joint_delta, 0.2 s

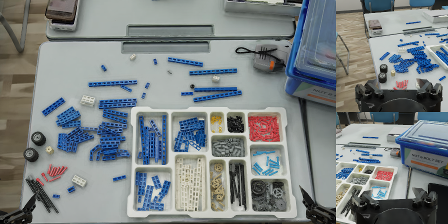R joints -124 68 69 137 31 -27 -25, 302 -317 138, 79 22 -56, 26 -97 -2, 88. L joints 119 -71 -69 -136 -26 30 31, 299 318 123, 78 -24 -58, -28 -96 2, 88. Camera 111 2 997, 38 0 -93, 0 -100 0

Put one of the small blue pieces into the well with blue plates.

L487509512493503527485460
